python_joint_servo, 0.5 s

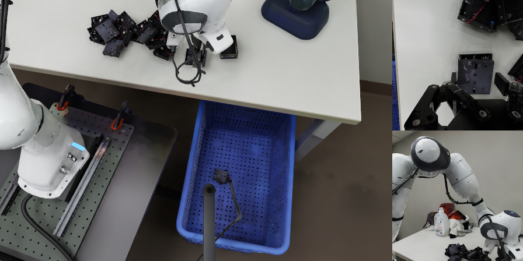R joints -35 21 -2 -130 26 148 20, 436 -299 26, 12 19 -97, 98 16 15, 70. Camera -152 -481 831, 37 12 -92, 30 -95 0
arm.servo_j([-0.612, 0.372, -0.042, -2.263, 0.448, 2.588, 0.344])
arm.gripper.move(0.070)

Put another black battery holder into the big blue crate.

arm.gripper.move(0.018)
